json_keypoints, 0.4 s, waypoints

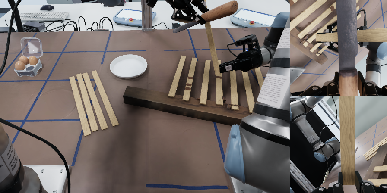R 424 -262 150, -46 89 6, 68 40 -61, 23. L 445 -173 338, -2 -77 -63, 70 -46 54, 30. Camera -149 -14 601, 70 3 -71, 2 -100 -3
{"right": {"points": [478.7, -367.9, 142.5, 408.8, -270.2, 163.2, 438.2, -253.1, 136.8]}, "left": {"points": [447.2, -80.1, 414.0, 462.3, -184.5, 351.6, 427.2, -161.6, 324.7]}}

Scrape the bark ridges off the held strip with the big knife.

{"right": {"points": [478.8, -367.9, 142.3, 416.8, -265.6, 156.1, 430.4, -257.6, 143.9]}, "left": {"points": [504.4, 8.1, 354.8, 497.7, -63.0, 257.9, 487.6, -47.9, 249.6]}}
